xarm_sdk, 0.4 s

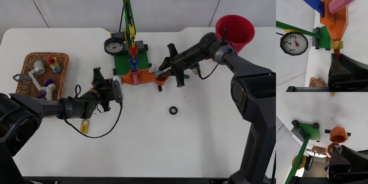R 420 -111 119, 3 65 -76, -97 -17 -18, 20. L 388 90 99, 72 -29 -63, -68 -16 -71, 16. Camera -8 -24 853, 43 1 -90, -1 -100 -2
right.set_servo_cartesian([420.2, -110.8, 118.6, -167.0, 38.7, -72.0])
right.set_gripper_position(167)
left.set_servo_cartesian([388.2, 90.0, 99.2, -131.3, -18.7, -96.4])
left.set_gripper_position(137)

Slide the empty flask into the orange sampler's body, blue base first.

right.set_servo_cartesian([419.4, -96.5, 115.0, -167.6, 39.0, -72.8])
right.set_gripper_position(0)
left.set_servo_cartesian([388.3, 90.2, 99.2, -131.3, -18.7, -96.3])
left.set_gripper_position(0)
